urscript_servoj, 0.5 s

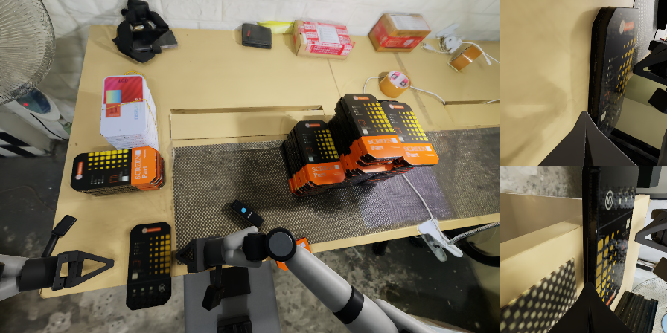R joints 11 27 -39 -110 -95 -48 -20, 249 136 21, 0 84 -54, -1 54 84, 0. L joints 11 78 -10 -100 66 56 -56, 252 297 21, -2 -82 -58, 0 -58 82, 0. Camera 264 40 583, 34 -17 -93, -12 -98 14
servoj([0.1958, 0.4723, -0.6820, -1.9233, -1.6615, -0.8422, -0.3427]) # right
rq_move(255) # right
servoj([0.1860, 1.3596, -0.1810, -1.7486, 1.1602, 0.9856, -0.9806]) # left
rq_move(255) # left

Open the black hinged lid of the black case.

servoj([0.1913, 0.4083, -0.7034, -1.8554, -1.7076, -0.8438, -0.3296]) # right
servoj([0.2067, 1.3846, -0.1746, -1.7290, 1.1714, 0.9579, -1.0089]) # left
